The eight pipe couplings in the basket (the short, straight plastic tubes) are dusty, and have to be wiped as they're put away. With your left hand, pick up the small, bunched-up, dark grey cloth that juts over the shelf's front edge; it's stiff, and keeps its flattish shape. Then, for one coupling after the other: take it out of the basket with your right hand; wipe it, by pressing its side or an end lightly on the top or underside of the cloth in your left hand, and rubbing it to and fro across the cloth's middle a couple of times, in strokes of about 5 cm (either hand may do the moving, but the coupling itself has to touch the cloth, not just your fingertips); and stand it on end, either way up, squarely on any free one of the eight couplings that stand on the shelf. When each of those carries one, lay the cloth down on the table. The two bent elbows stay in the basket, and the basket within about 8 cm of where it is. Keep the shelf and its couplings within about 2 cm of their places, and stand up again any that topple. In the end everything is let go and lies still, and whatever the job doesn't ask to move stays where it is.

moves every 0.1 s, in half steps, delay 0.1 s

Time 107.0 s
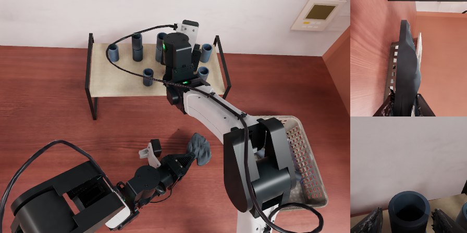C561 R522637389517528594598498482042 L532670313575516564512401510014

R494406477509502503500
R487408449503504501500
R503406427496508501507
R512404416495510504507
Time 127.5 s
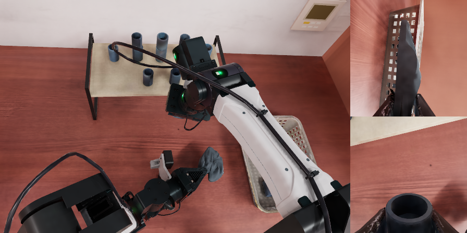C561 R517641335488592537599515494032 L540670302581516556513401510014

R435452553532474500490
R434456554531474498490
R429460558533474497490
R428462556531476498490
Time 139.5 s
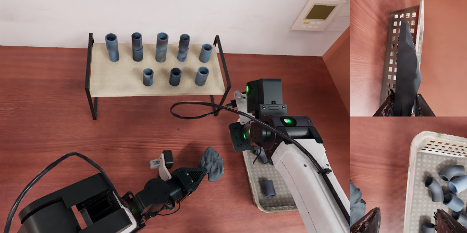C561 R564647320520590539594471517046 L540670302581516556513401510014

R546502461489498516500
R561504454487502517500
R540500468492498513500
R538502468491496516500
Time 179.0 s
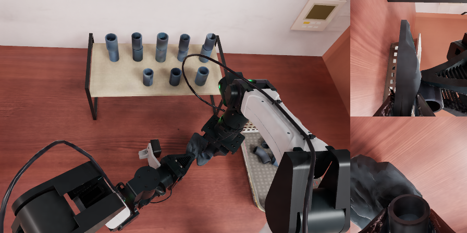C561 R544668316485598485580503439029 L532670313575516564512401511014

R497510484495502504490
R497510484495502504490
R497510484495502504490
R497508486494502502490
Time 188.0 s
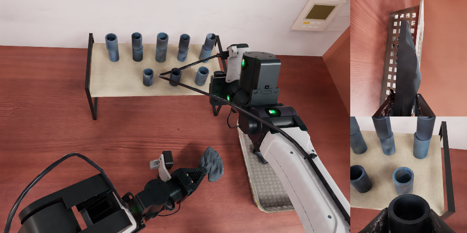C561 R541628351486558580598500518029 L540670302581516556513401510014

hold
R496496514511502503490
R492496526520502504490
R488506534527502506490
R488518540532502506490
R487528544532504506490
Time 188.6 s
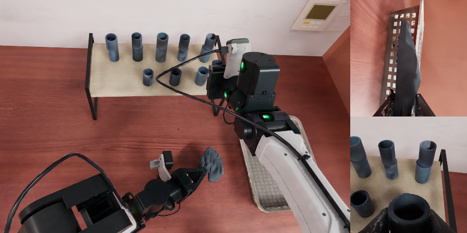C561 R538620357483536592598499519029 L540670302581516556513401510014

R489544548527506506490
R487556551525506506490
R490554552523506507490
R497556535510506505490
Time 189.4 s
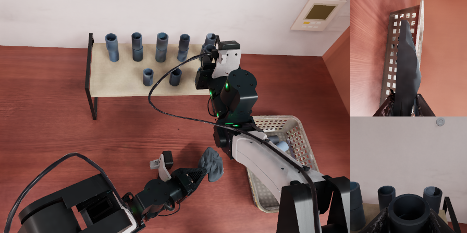C561 R535623368483505598598498517029 L540670302581516556513401510014

R504564507489502499490
R504558505492502501490
R504560505490502501490
R504562505487502500490
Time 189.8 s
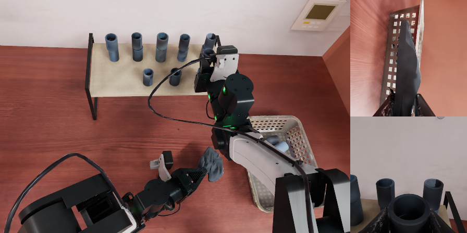C561 R535626368483505598599498517029 L540670302581516556513401510014

R504556505490502501490
R504548505492502501490
R503546503490502501490
R503542503490502501490
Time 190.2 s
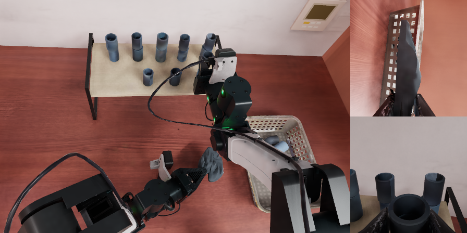C561 R535628368483505598599498517029 L540670302581516556513401510014

R503540503490502501490
R503540503490502501490
R503540503490502501490
R503534503492502501490
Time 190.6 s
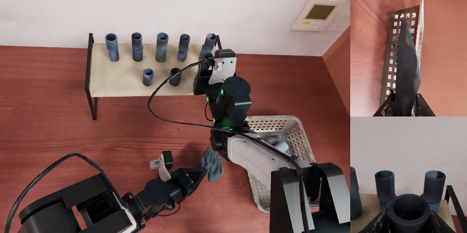C561 R535631368483507598599498517029 L540670302581516556513401510014

R504522501494502502490
R504510501
R503502501
hold
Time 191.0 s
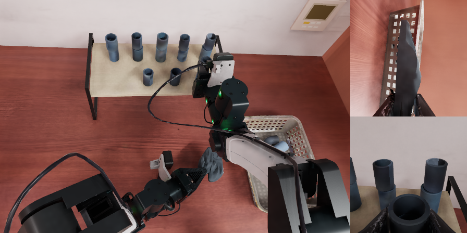C561 R535633368484509598599499517029 L540670302581516556513401510014

hold
R503506501
R503514501
R500512500
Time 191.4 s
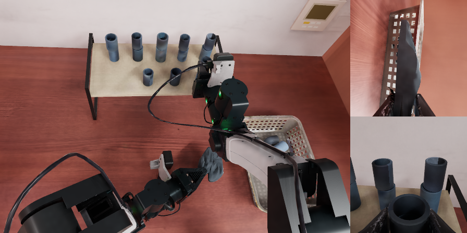C561 R535634368484510598599499516029 L540670302581516556513401510014

R502506499
R502504499499500498515
R502504499499500498514
R502502499499500498512
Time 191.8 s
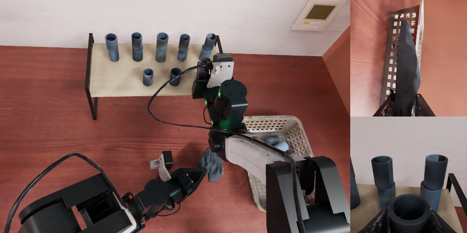C561 R535635368484510598599499516041 L540670302581516556513401510014

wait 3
R501458502511500501500
R499416503520500502500
R503418478509504508500
R510418454500508513500
R523412435494514521500
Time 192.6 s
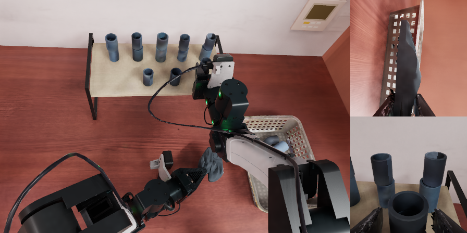C561 R536634367485513598599500515042 L540670302581516556513401510014

R528426427488520527500
R543446439485524532500
R556456452486528534500
R562474458482530535500
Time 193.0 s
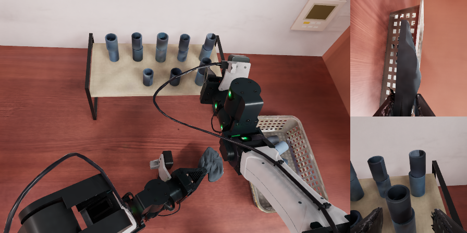C561 R541628356493524597599511505042 L540670302581516556513401510014

R565480461480532536500
R569474466485534537500
R564464470489534537500
R563458473495536535500
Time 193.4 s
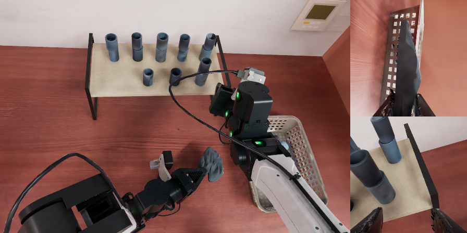C561 R550635348502545589596523486042 L540670302581516556513401510014

R561456475497536535500
R561458475497538535500
R559460476496540533500
R558462477498540532500
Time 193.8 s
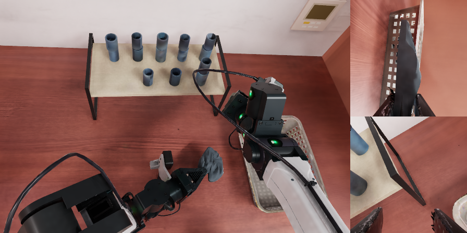C561 R559639341511559580588532464042 L540670302581516556513401510014

R558464479498540532500
R560466478498542532500
R556466479497540530500
R552470480499540530500
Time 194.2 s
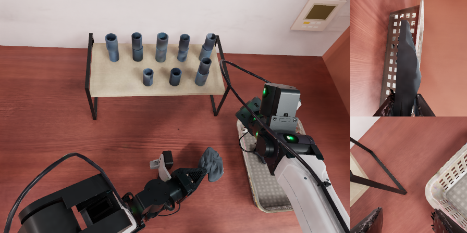C561 R569642335518570569573537442042 L540670302581516556513401510014

R549476484499540530500
R549482484497540530500
R549488484496542531500
R549490484495542529500
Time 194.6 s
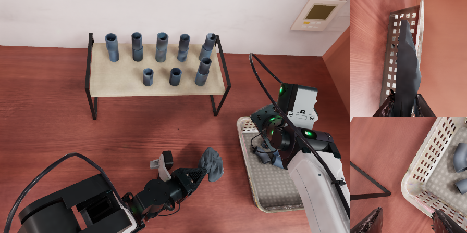C561 R579644328522580555550539423042 L540670302581516556513401510014

R547490484497542528500
R547490484496542527500
R547490484496542527500
R547492484497542524500
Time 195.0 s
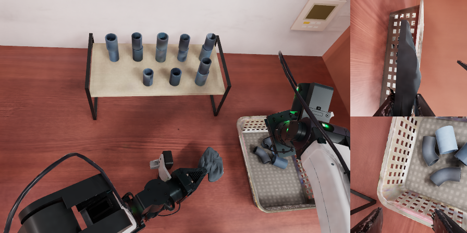C561 R586648322522588541526535410042 L540670302581516556513401510014

R548492486497544524500
R547494484497544522500
R550494485497544522500
R549496484496544520500
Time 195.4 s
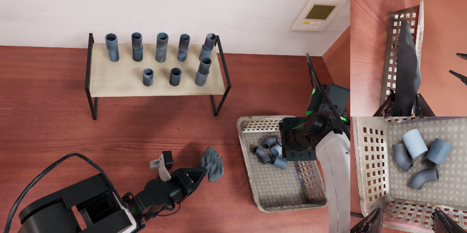C561 R593651317520593529504529404042 L540670302581516556513401510014

R550496485496546520500
R548496486496544518500
R546496487497542518500
R536492494500532513500
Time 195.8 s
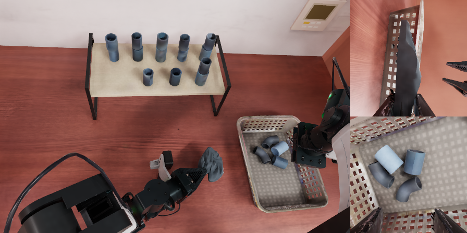C561 R600654312515597517479520404042 L540670302581516556513401510014

R523496505504520507500
R513500513508510504500
R508504512507506502500
R510508511507506502500
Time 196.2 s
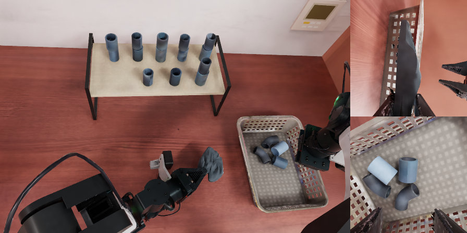C561 R603656311513598514469517406042 L540670302581516556513401510014

R506512506505506503500
R504516501503504503500
R504516501
R503516501
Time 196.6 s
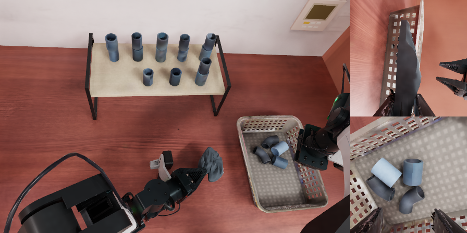C561 R604658312513598515469519407042 L540670302581516556513401510014

R503510501
R502504499
hold
R504498501
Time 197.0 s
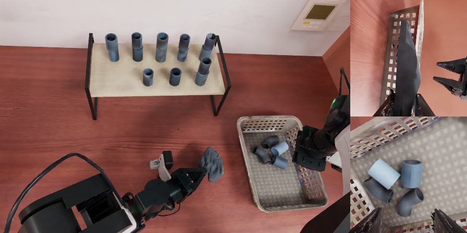C561 R604660312513598515468518407042 L540670302581516556513401510014

R504498501
R503498501
hold
hold
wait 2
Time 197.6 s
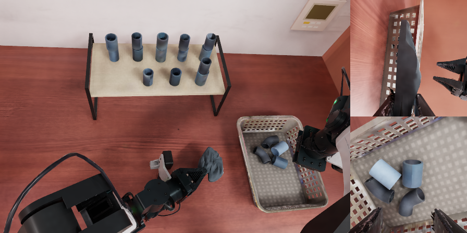C561 R604660312512598516467519407042 L540670302581516556513401510014

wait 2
R503520501
R503544503501500502500
R503568501
R500580500497500505500
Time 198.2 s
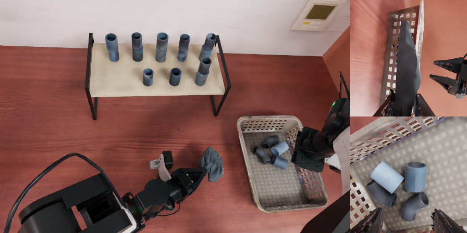C561 R605665314513597518467521408042 L540670302581516556513401510014

R499568498496500506500
R497558499496498506500
R501550502
R500546500
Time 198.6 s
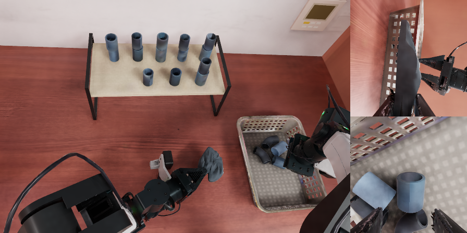C561 R606676314511598518466520408042 L540670302581516556513401510014

R497536497497498505500
R497528499
R499526503
R498524501
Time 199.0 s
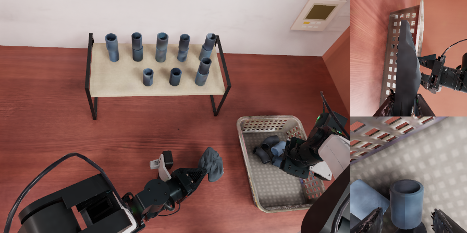C561 R606681314510598518466520408042 L540670302581516556513401510014

R497524499
R499522498
R500522500
R500522500
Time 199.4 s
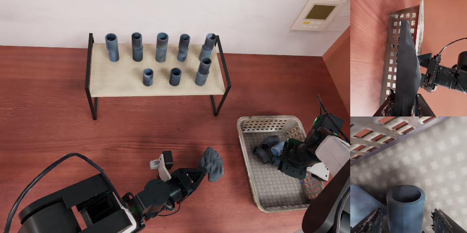C561 R606683315510598518466520408042 L540670302581516556513401510014

R497516499
R497510499
R497506499
R497506499
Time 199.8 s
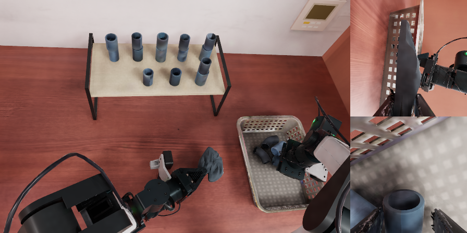C561 R606685314509598517465519408042 L540670302581516556513401510014

R497506499
R497506499
R497504499
R498504501
R500502500
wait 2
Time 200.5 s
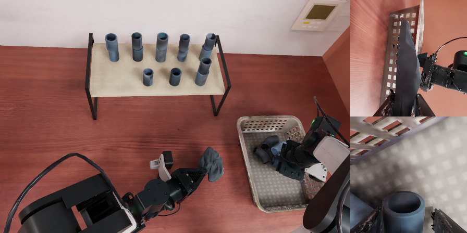C561 R606686314509598517466519408042 L540670302581516556513401510014

hold
R500498500502500499460
R500498500502500499460
R500498500500500500469
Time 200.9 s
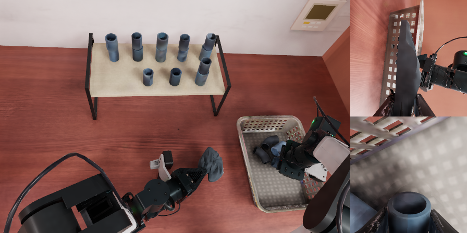C561 R606686314509598517467519408032 L540670302581516556513401510014

R500498500500500500468
R500498500500500500468
R503464508504500499490
R506432513509500495490
R495394516509490495490
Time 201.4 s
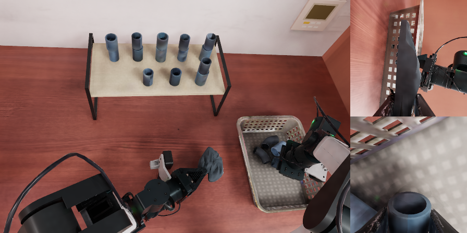C561 R605686313508598515466517407032 L540670302581516556513401510014

R490362527512482492490
R475364532512470492490
R460380532510460492490
R439422527503452497490
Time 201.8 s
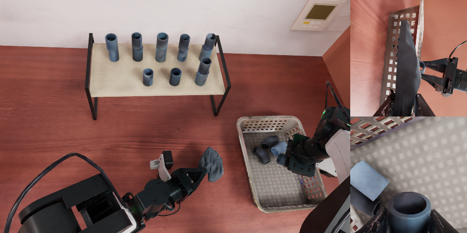C561 R601669312506599514476515404032 L540670302581516556513401510014

R432450523502450499490
R425468516500448500490
R425472515500448500490
R422472511500446500490
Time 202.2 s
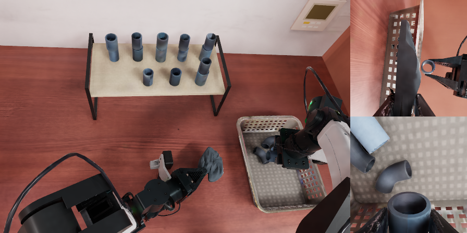C561 R590666313500599510498510401032 L540670302581516556513401510014

R420476508499448503490
R418474508499448503490
R420472512499446503490
R418468515501446502490
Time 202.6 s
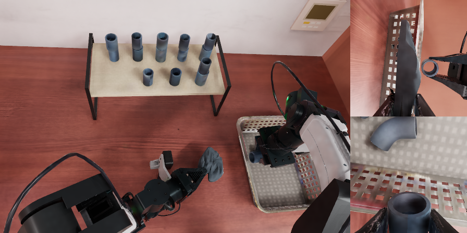C561 R577666312495600504525505403032 L540670302581516556513401510014

R420466520503446503490
R420468520503448503490
R418470521501448504490
R418474519499448504490
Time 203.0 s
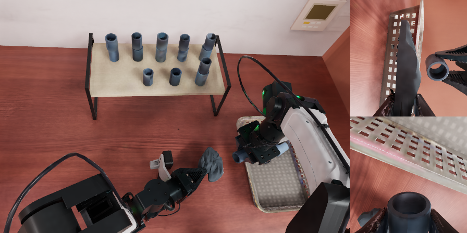C561 R563663313492600498554503416032 L540670302581516556513401510014

R420478518497448505490
R444482515501464504490
R450490515501470504490
R454496513501476502490
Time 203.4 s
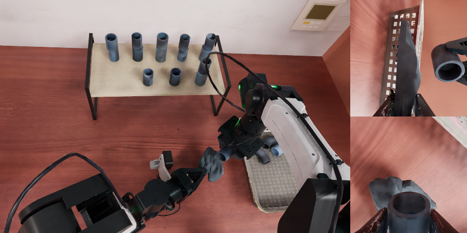C561 R553662313491599494571502429032 L540670302581516556513401510014

R451498512501476502490
R460504511501484502490
R470504512503490503490
R476506510505494503490
